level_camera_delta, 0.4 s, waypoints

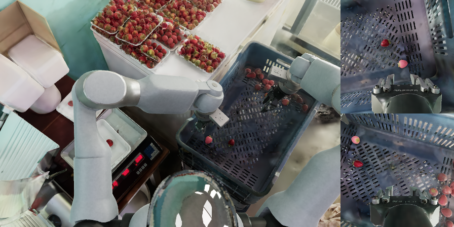R 371 1049 541, -19 98 5, 34 2 94, 43. L 130 1052 441, 12 99 4, -75 12 -65, 43. Camera 1277, -2 90 44, 100 2 0

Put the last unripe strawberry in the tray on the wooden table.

R508497509500495501501 L504515501499503504501
